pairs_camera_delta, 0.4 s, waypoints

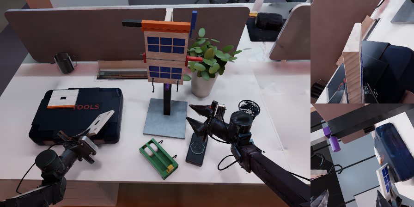R 129 34 728, -72 -43 55, -11 85 52, 48. L -252 114 777, 42 -65 64, 58 73 36, 11. Camera 815, -3 -61 -79

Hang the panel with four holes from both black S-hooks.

R: position x=+6 y=+29 z=-1 rotation rx=-13.8 ry=+0.2 rz=+5.3 grip=+1 | L: position x=+39 y=-27 z=-22 rotation rx=-5.2 ry=+18.9 rz=+0.1 grip=-11
